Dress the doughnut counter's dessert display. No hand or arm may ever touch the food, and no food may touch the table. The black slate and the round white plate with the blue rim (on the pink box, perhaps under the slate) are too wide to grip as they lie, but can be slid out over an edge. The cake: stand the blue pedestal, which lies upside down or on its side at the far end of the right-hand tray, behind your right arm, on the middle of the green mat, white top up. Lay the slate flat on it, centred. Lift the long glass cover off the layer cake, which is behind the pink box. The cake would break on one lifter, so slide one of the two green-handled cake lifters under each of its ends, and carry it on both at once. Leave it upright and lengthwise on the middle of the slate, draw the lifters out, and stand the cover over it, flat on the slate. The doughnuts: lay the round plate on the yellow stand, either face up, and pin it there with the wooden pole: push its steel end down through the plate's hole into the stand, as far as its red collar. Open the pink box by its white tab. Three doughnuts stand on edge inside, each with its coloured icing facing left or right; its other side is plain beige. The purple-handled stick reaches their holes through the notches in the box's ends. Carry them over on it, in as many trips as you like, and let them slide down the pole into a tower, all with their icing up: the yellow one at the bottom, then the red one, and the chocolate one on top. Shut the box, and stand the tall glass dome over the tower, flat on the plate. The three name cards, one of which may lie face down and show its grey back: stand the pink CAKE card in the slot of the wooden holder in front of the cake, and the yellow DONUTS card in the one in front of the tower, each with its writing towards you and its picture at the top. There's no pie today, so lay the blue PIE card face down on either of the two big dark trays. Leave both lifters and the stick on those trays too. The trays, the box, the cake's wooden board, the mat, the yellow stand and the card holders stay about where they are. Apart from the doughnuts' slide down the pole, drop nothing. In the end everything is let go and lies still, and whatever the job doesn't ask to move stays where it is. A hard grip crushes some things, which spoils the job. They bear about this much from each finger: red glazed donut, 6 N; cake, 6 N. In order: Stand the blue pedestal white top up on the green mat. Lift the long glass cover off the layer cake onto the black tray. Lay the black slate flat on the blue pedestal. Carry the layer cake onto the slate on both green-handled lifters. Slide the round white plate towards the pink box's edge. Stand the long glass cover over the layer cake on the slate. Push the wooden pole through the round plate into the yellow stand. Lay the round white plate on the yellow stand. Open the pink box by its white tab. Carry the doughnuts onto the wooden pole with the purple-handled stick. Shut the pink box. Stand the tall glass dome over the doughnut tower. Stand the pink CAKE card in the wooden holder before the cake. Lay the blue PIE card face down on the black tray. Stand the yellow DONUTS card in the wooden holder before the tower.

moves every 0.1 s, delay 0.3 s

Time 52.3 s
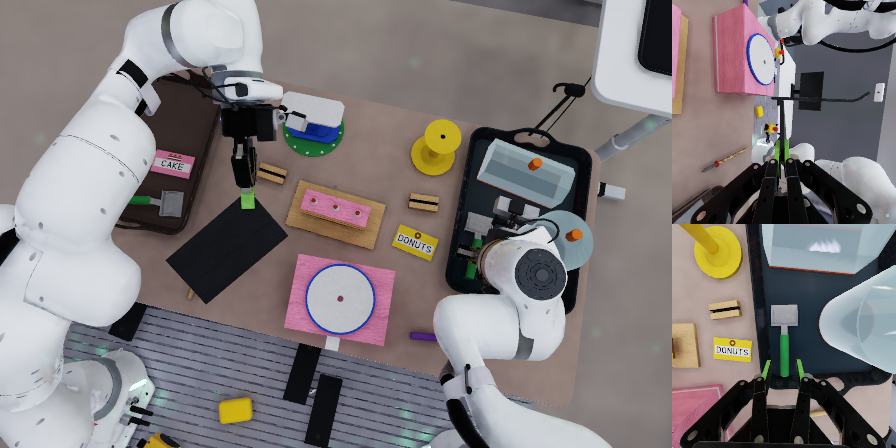C577 R576743287506598520596500473043e565628168 L460702303508538408504407463008e406653269

L505503516497481499492
L503503519497481499492
L503502518498481499492
L504504517498481498492
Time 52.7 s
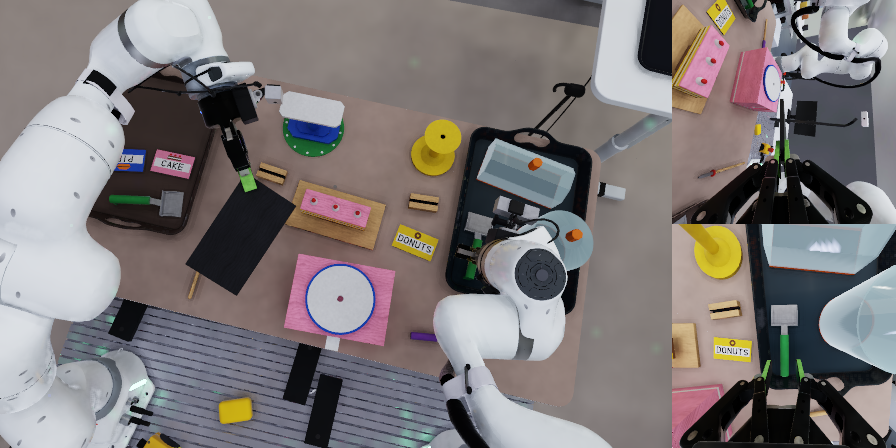C577 R576743287506598520596500473043e565628168 L461703312535533412513406469008e400649268

L503505517497481497492
L502505517497481497492
L504505518497481497492
L504505517498481497492
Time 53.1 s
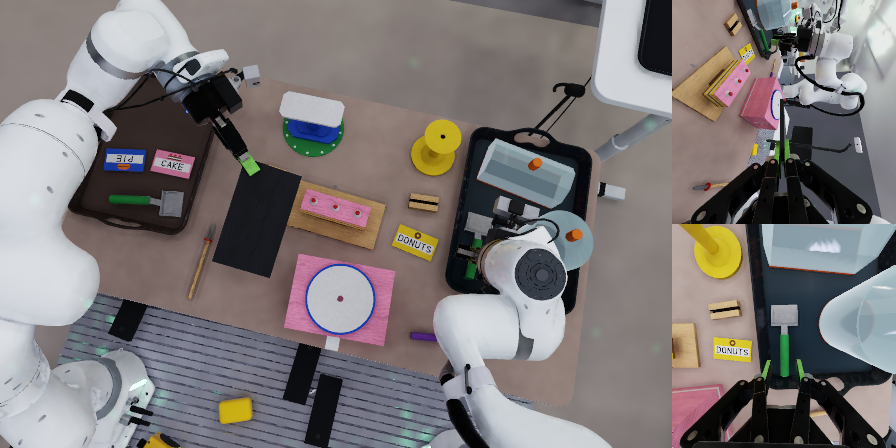C577 R576743287506598520596500473043e565628168 L462705320559529425518404477008e395644266

L503505518498482497492
L503506518498482497492
L503506518498481497492
L503508518498481496492
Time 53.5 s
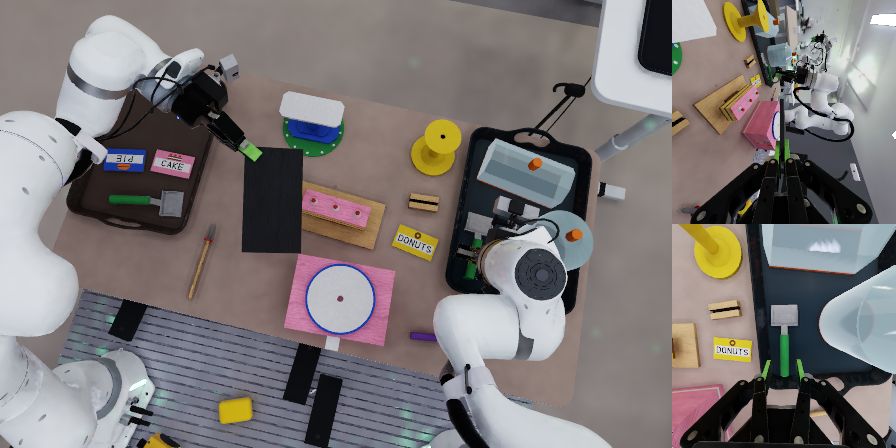C577 R576743287506598520596500473043e565628168 L463707328579524443519403486008e391640262

L503508518499481496492
L503510519500481496492
L503510518500481496492
L503509517499482496492
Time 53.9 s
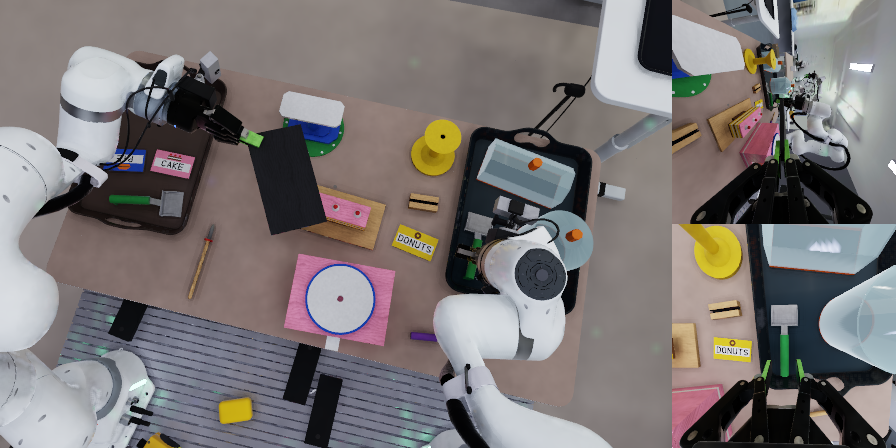C577 R576744287506598520596500473043e565628168 L463710337593518467517402495008e388636257

L503510518499481497492
L503510519500481497492
L503509518501481497492
L502510519501481497492
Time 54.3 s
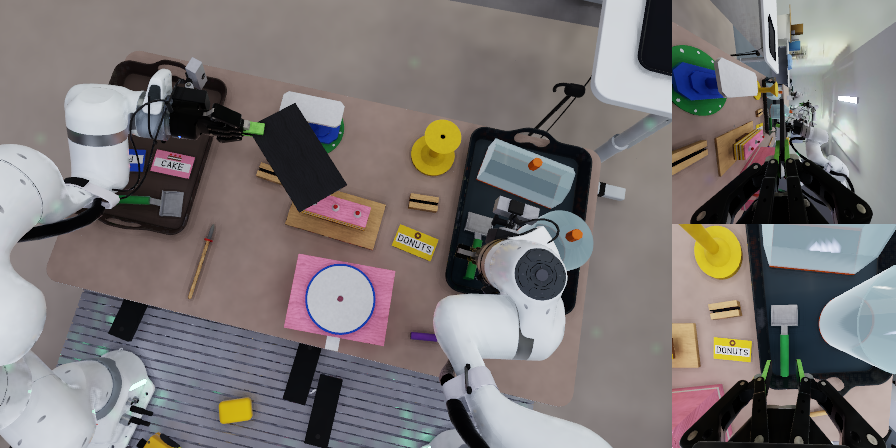C577 R576744287506598520596500473043e565628168 L464715346599512494513401500008e386634254

L502511519501481497492
L503511519501481497492
L503511519502481498492
L503512518502483498492
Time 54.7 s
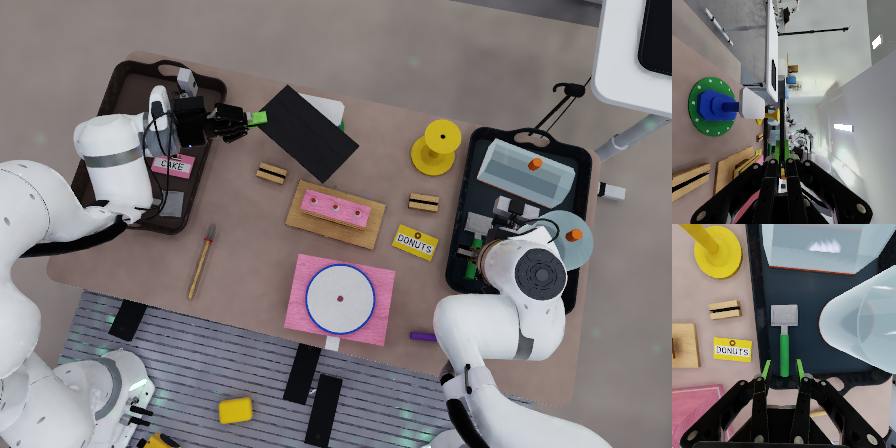C577 R576744287506598520596500473043e565628168 L464719353598509519508400503008e386633251

L502511514501487498492
L501509512501490499492
L500507509501492499492
L502506506501494499492
